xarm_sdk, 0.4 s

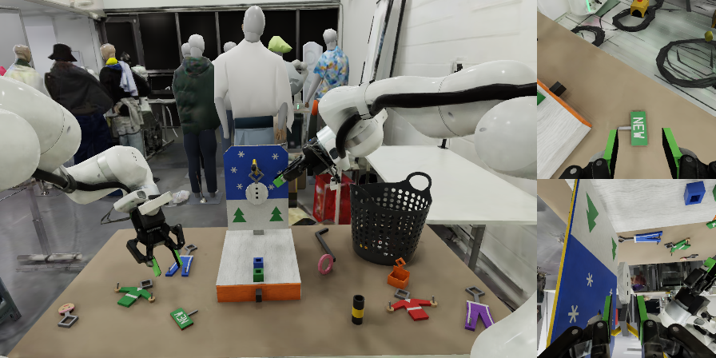R 615 -33 274, 16 75 -65, -98 21 -1, 29. L 381 249 137, -54 -47 -70, -66 75 1, 48. Camera -309 -14 611, 94 1 -34, 1 -100 -2
right.set_servo_cartesian([614.9, -33.5, 274.5, -179.4, 49.8, -101.5])
right.set_gripper_position(301)
left.set_servo_cartesian([380.5, 249.0, 137.4, 179.4, -45.8, -138.6])
left.set_gripper_position(495)

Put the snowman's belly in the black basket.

right.set_servo_cartesian([614.8, -22.1, 274.4, -179.1, 51.4, -100.2])
right.set_gripper_position(305)
left.set_servo_cartesian([380.4, 248.8, 137.3, 179.4, -45.8, -138.6])
left.set_gripper_position(491)
